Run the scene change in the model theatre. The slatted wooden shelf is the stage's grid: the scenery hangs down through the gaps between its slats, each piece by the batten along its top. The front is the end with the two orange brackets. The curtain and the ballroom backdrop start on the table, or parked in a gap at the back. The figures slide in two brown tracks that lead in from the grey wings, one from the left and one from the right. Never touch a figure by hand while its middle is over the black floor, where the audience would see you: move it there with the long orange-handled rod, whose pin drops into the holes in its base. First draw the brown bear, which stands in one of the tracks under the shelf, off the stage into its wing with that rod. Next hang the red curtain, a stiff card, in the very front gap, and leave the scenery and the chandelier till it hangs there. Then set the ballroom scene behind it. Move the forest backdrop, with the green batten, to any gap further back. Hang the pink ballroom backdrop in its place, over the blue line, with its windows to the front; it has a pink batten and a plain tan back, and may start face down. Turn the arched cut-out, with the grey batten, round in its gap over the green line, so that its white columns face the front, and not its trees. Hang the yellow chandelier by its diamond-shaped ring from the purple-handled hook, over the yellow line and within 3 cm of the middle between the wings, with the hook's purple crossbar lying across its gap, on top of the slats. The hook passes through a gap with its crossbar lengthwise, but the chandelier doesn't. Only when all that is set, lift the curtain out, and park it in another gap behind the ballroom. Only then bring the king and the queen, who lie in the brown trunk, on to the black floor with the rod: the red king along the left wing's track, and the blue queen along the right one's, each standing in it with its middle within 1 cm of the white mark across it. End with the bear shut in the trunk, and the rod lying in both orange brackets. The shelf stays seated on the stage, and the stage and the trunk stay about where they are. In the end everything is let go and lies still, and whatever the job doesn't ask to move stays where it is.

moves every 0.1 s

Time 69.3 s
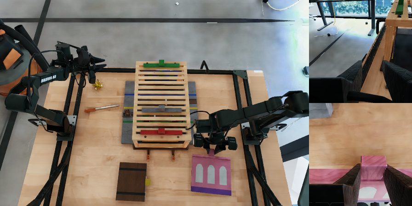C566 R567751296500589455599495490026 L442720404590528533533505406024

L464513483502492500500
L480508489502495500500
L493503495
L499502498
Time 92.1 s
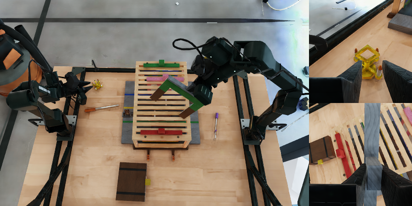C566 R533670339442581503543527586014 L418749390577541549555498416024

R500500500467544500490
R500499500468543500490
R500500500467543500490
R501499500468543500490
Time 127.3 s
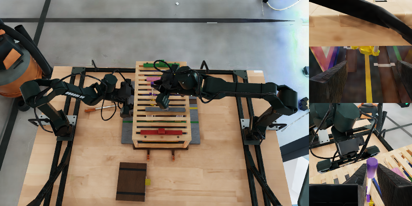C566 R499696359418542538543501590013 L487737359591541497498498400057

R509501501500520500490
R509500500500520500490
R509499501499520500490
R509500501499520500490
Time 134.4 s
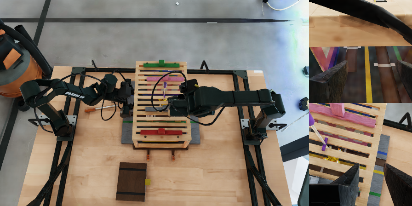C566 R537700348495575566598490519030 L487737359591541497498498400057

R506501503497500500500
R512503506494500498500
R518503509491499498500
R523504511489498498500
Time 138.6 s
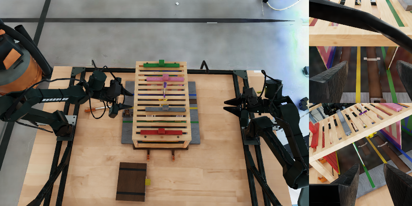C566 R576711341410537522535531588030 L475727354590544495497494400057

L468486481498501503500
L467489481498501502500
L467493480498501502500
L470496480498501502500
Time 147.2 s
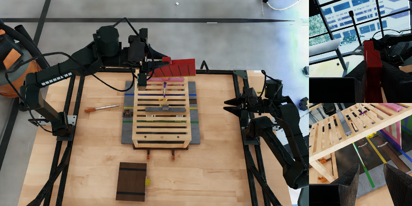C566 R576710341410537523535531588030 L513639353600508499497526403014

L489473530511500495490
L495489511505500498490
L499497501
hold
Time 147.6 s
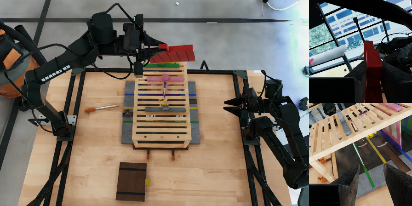C566 R576710341410537523535531588030 L511634358600505500498533405014

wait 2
L505524518495500505490
L507576556482499516490
L498616585470498523490
L488603572471497519490
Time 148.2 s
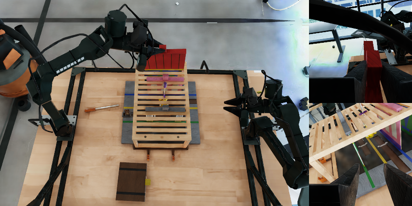C566 R576710341410537523535531588030 L511665381597525499497505400014

L490548533485498508490
L497507504497500501490
L500496498
L500498500
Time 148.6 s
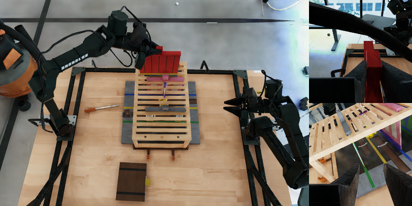C566 R576710341410537523535531588030 L509672385596529498498497400014

hold
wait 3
L501506499
L500512500
L500516500
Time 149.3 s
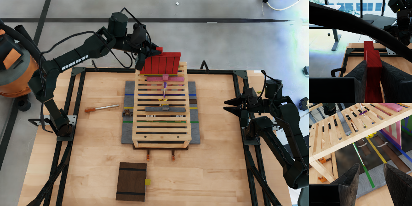C566 R576710341410537523535531588030 L509675385596529498499497400014

L500515501
L500515500
L500516501
L500511500
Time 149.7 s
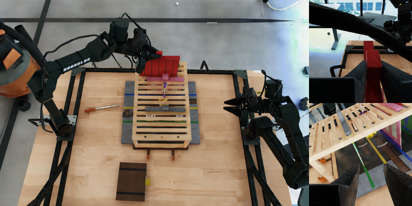C566 R576710341410537523535531588030 L509680385596529498499497400014

L500511500
L501514499
L500516500
L500515500
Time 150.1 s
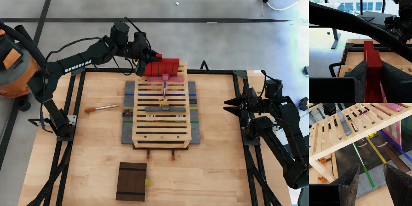C566 R576710341410537523535531588030 L509685385596529498499497400014

L501516500
L500516500
L500512500
L500512500
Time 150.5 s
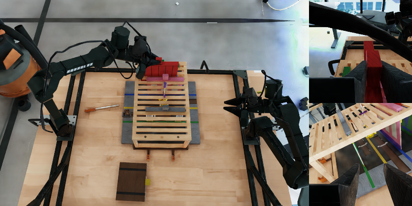C566 R576710341410537523535531589030 L509690385596529498499497400014

L500514500
L501517500
L500516501
L500515501
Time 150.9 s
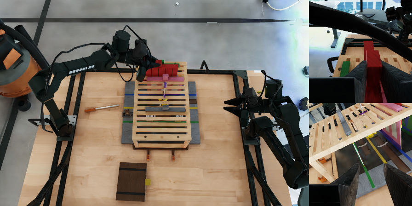C566 R576710341410537523535531589030 L509695385596529498499497400014

L501516500
L501512499
L500511499
L500511500
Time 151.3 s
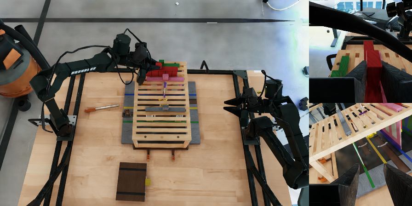C566 R576710341410537523535531589030 L509700385596529498499498400014

L500513500
L500513501
L500512500
L500509500
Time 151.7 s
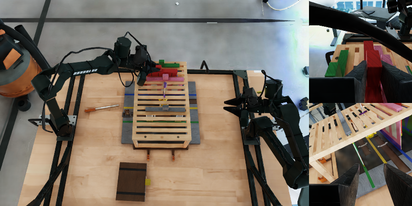C566 R576710341410537523535531589030 L509705385596529498499497400014

L500508500
L500508500
L500509499
L500507500
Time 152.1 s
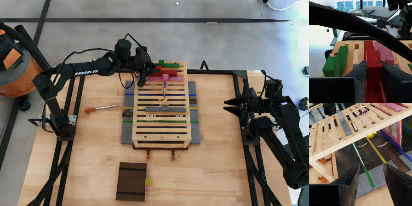C566 R576710341410537523535531589030 L509707385596529498499498400014

L500506500
L500505500
L500506500
L500506500
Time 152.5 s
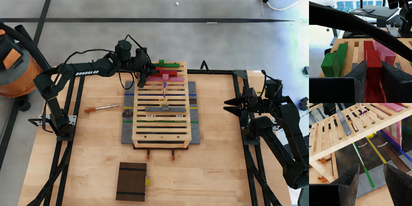C566 R576710341410537523535531589030 L509709385596529498499498400014

L500506500
L500506500
L501506500
L501505500
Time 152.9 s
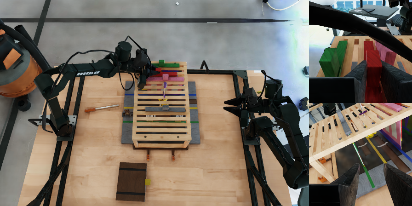C566 R576710341410537523535531588030 L509711385596529498499498400014

L500506500
L500506500
L500505500
L499504500500500501514
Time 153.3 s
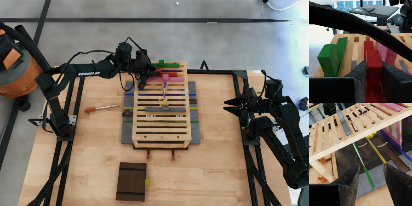C566 R576710341410537523535531588030 L509712385596529498499498400014

L499502500500500501511
L500501500500500500509
hold
hold
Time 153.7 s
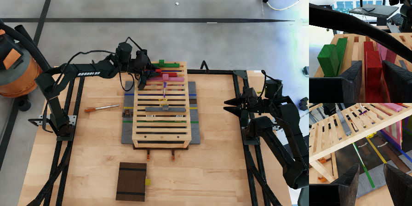C566 R576710341410537523535531588030 L509712385596529498498498400024

hold
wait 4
L497499500
L495499500
L495498499
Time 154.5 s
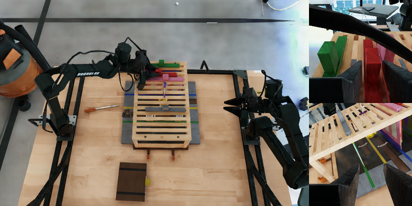C566 R576710341410537523535531588030 L508713385596529498498498400024

L495497500
L495497500
L495498500
L495498501
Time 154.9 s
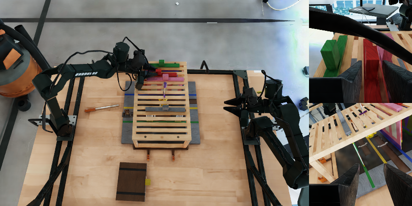C566 R576710341410537523535531588030 L506712385596529498499497400024

L496498500
L495498500
L495499500
L495498500
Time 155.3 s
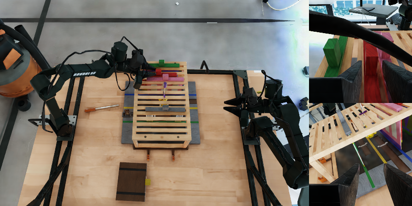C566 R576710341410537523535531588030 L504712385596529498498497400024

L496497500
L496498500
L498499500
hold
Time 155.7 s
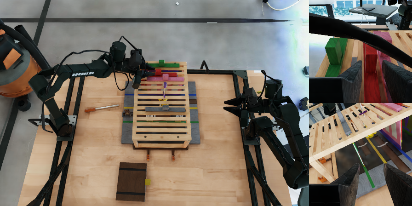C566 R576710341410537523535531588030 L503711385596529498498497400024

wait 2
L501496500
L505485500498499500500
L511468498497497499500
L515453495495496498500
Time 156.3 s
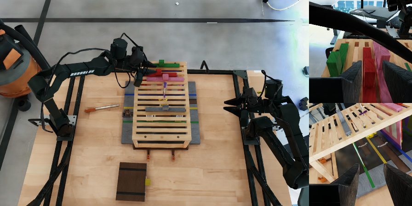C566 R576710341410537523535531588030 L506703384596529499501495400024

L516440492494495498500
L514430486492494497500
L509421480491494496500
L502418476491493495500
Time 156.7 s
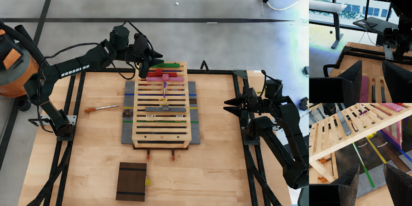C566 R576710341410537523535531588030 L511679380597526504508485401024

L493418472491493495500
L486423468490494494500
L480428469490494494500
L476437471491495495500
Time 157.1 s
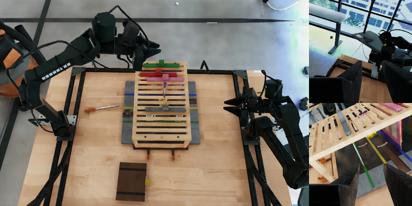C566 R576710341410537523535531589030 L506645366598519510516471406024

L475450476492496496500
L479464482494497496500
L487479488497498497500
L495492496
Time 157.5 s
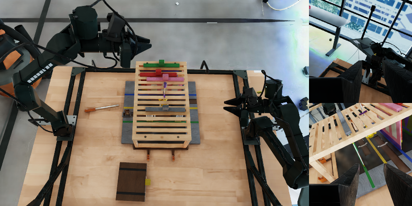C566 R576710341410537523535531589030 L499632360598516513518464408024

L498497499
hold
hold
hold
L505505497499502502500
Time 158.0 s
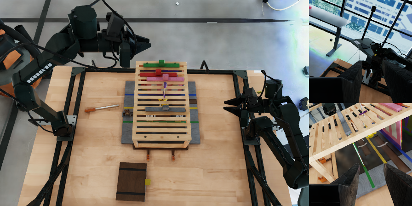C566 R576710341410537523535531589030 L499632360598516513518464409024

L518522489496504507500
L535545474493507515500
L547566456491510522500
L551586438491513528500
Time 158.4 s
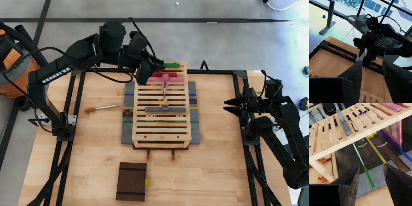C566 R576710341410537523535531589030 L513652346592539500517460410024

L546601419493515533500
L533611405496516537500
L514616395501517540500
L493615393506518539500
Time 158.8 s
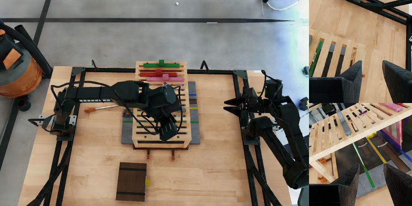C566 R576710341410537523535531589030 L521697307558579481515466407024

L473609397510518537500
L459598410513517533500
L452583426514515529500
L453566444514513523500
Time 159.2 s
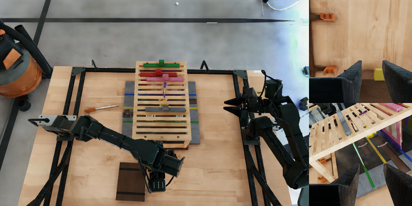C566 R576710341410537523535531589030 L503734273514598489502489401024

L461547462512510516500
L475527479507506509500
L491510493503502503500
L499502499
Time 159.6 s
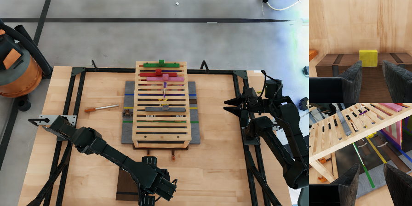C566 R576710341410537523535531589030 L494744266503600498495498400024

hold
hold
hold
hold
L500503501500500501518
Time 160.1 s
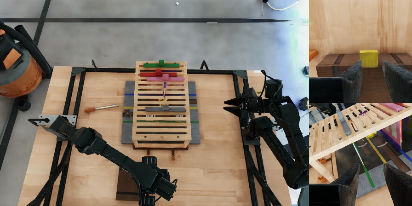C566 R576710341410537523535531589030 L494744266503600498496498400027

L501505502500500501518
L502506502500500501511
L501505502
L501505501
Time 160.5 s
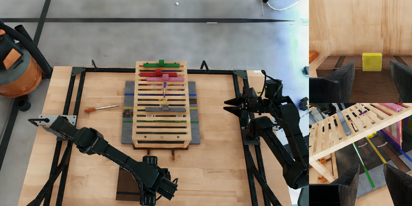C566 R576710341410537523535531589030 L495746267502600499496499400041

L500505500
L500504500
L500505500
L501505501
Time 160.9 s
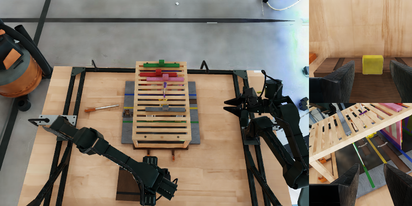C566 R576710341410537523535531589030 L495748267502600499496499400041

L500502501
L500503501
L500504500
L500504500
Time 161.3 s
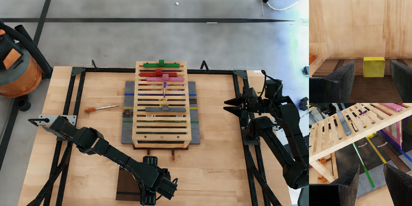C566 R576710341410537523535531588030 L495750267502600499496499400041

L499505500
L500505500
L500504500
L500502500500500501495
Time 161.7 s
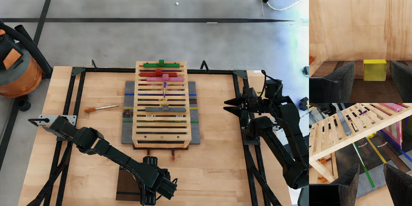C566 R576710341410537523535531588030 L495752267502600499496499400041

L500501500500500501495
L500500500500500500493
L500500499499500500493
L500500500500500500493
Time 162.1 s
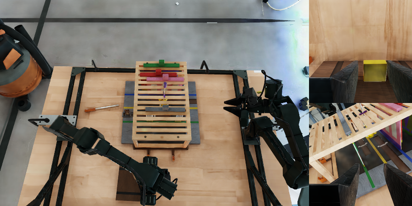C566 R576710341410537523535531588030 L495752267501600498496498400031

L500499499500500500493
L500500500500500500493
L500500501500500500493
L500500501500500500493
